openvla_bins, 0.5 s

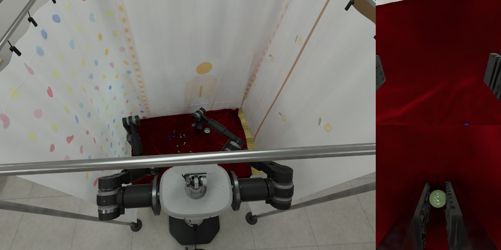R 83 39 1615, -9 50 86, 3 -86 51, 12. L -403 118 1456, 2 49 87, -1 -87 49, 80. Camera 1429, -2 -50 -86

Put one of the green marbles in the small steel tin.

129 119 112 128 127 129 21 128 128 128 128 128 128 255
